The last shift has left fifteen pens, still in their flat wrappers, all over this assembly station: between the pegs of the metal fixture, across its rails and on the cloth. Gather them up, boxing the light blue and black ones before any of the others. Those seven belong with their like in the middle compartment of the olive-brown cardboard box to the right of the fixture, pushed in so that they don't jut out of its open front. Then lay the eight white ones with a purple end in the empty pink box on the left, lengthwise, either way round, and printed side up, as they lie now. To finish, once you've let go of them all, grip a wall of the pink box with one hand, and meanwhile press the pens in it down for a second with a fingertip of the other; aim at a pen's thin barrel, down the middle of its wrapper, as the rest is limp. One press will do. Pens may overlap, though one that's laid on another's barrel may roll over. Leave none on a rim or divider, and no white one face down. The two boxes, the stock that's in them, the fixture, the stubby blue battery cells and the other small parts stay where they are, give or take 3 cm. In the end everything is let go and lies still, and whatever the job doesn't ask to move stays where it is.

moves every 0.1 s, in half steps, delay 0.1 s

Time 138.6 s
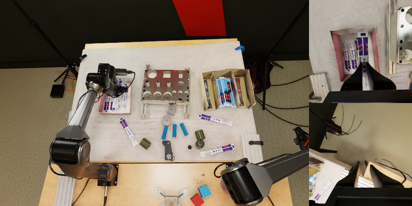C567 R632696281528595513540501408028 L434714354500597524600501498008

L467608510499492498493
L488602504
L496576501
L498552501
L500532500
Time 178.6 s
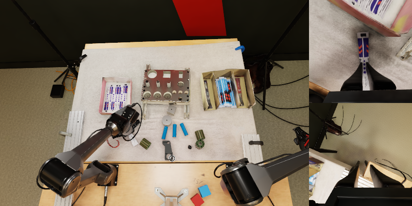C567 R632696281528595513540501408028 L451728308489599513585502553008

L498402501
L499438498
L498464497
L499482498
L498486501
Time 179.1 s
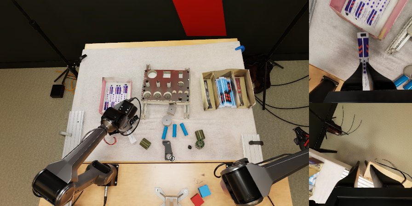C567 R632696281528595513540501408028 L451717309489599512585503553008

L500486503
L500486503
L501488502
L501492502
hold
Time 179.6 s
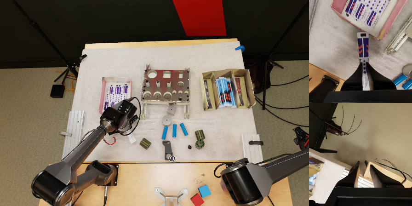C567 R632696281528595513540501408028 L451716309489599513585502553008

hold
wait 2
R493500501500496497500 L498486517502506499493
R485502504500492497500 L496474534502512496493
R466504509500480497500 L490468574504526492493
R449506512500468497500 L486472602503536488493
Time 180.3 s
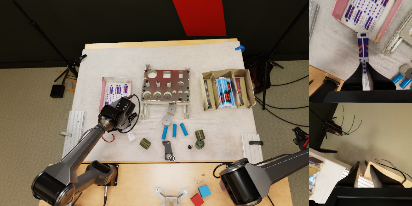C567 R630696281529595514543500410028 L450712314492598516587499549008

R432508518502456499500 L484484625503546485493
R421508519502450499500 L484490635505550483493
R415510521502446499500 L486494641505552481493
R414510520502446499500 L486496641504552482493
R414512520502446499500 L489510625504546482493
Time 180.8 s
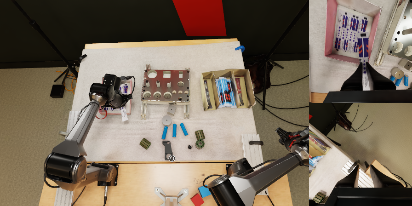C567 R615697286524594525572500430028 L446708344511598517598486516008

R414512520502446499500 L491524609500542484493
R412512518502446499500 L502562564499528488493
R412512518503446500500 L509594531497516492493
R414512517503448500500 L513608510498506497493
R414512517503448500500 L514608504
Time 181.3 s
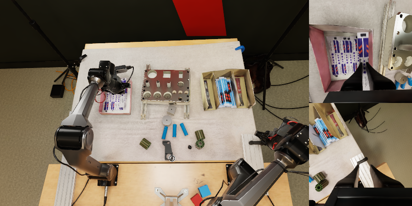C567 R600698290515593534591500458028 L445719355519597514598480502008

R414512517503448500500 L513580500
R416512516501450502500 L511554501
R417512514501450502500 L508530501
R420512515500452500500 L507518499
R423514512502452499500 L508514497
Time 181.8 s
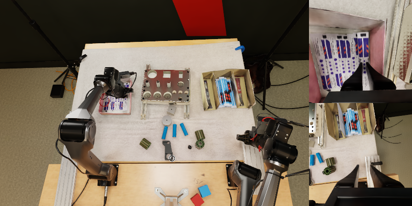C567 R581699295498592540600502500028 L446729356519597515598480502008

R426512515503454498500 L508514497
R426510520506454498500 L506514495
R425510521506454498500 L506514495
R426512523504454499500 L506512495
R426514523504452499500 L506508498
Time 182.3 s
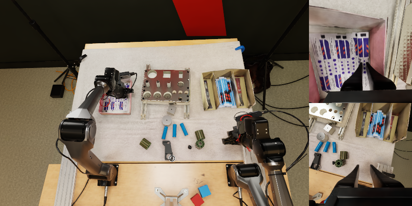C567 R565700298484590540594502535028 L446730355519597514598480501008

R425514521504452499500 L504504499
R422512521503452500500
R421512522503450500500
R421510522504448502500
R417504524505446503500
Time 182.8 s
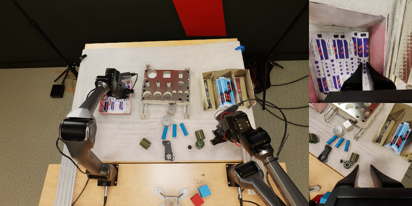C567 R551703302473590533579501561028 L447731355520597514598480501008

R415500524507446505500
R415500524507446505500
R415500524507446505500
R421500522507450505500
R426500520505454506500
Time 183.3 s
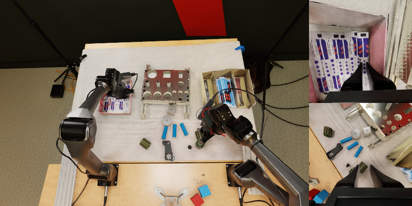C567 R535705306462590522553502585028 L447731355520597514598480501008

R443498515505464506500
R456498512504474505500
R475498507502484503500
R485496504502490503500
R492496503504494502500
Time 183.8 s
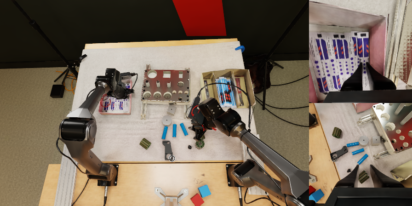C567 R528706308457589516538502592028 L447731355520597514598480501008

R492496503
R494496505
R495496504
R497498502
R496498501
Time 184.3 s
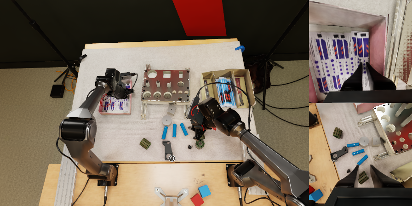C567 R527705308456588516537501593028 L447731355520597514598480501008

hold
hold
hold
hold
R488500504 L500500500500500500514
R475502507500498500500 L500500500500500500509
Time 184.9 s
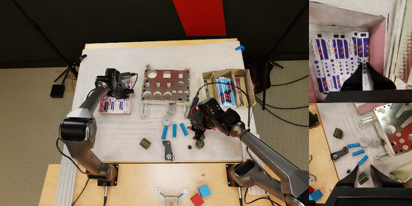C567 R527705308456588516536501593028 L447731355520597514598480501010

R446502515500494500500 L500500500500500500506
R422504524502492499500
R394504530502490499500
R376504537503488498500
R367504538504488499500 L497486500
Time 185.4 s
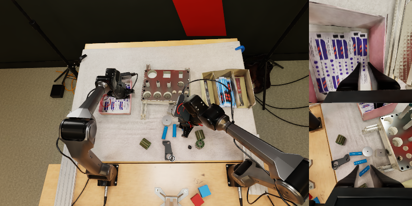C567 R506706313454588511526501597028 L447730355520597514598480501017

R366506540504488499500 L497472500
R366506540504488499500 L490436503
R366506540503486498500 L481402508500500503500
R364506538503486498500 L452404530495502509491
R368506536503486498500 L426426545489502519491
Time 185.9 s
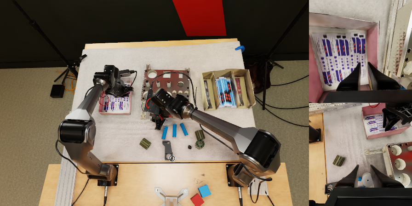C567 R476708322452588508515499599028 L444719358519597512598481501010

R374512533502486496500 L399468559481504528488
R378516533502486496500 L384502563475504533494
R394524527503486495500 L402514550475504527500
R409528523502488496500 L422510533480502523500
R440528514501490494500 L456500515488502514500
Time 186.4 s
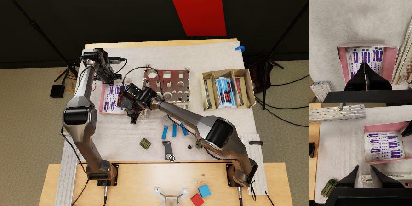C567 R452712328452588505505497600028 L427719369503600499600497502000

R463526508501494494500 L478494505493502508500
R488514504 L490490500
R498504501 L493490501
R503498500 L493492501
R506496501 L493492501
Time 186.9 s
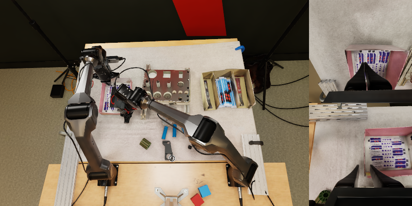C567 R447716329453588504503497600028 L425719370501600496600499501000

R507496499 L493494501
R507496499 L494496499
R506496501
R504496499
R501496502
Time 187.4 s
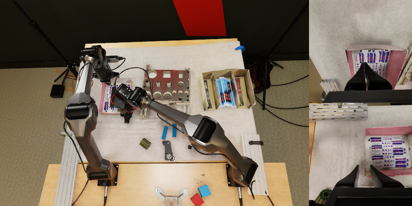C567 R447717329454589503502498600028 L425718370501600496600499500000

R501496502
R501496502
R500496500
R500496500
hold
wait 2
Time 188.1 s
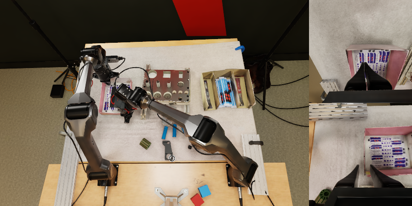C567 R447716329454589504503497600028 L425718370501600496600499501000

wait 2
R491506502 L500506500
R482514504 L500514500
R470528504 L500520500
R464546503 L500526500
R472550499 L501528502
R480546498 L500530503
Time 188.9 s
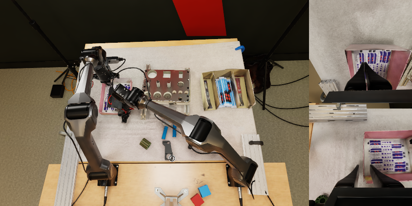C567 R443721329454589504501496600028 L425721369501600496600499501000

R489530499 L500530503
R491514502 L500530503
R492506503500502503471 L500530503
R492504503500502503471 L500530503
R492508503500502503485 L501530502
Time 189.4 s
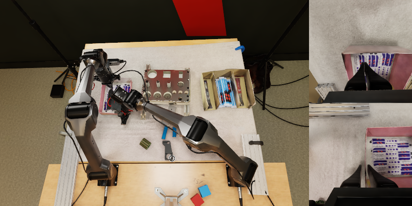C567 R442723329455589504501497600003 L425726369501600496600499501000

R494510502 L501530502
R496510501 L501522502
R497510500 L501516502
R497510500 L501510502
R499510498 L501508502
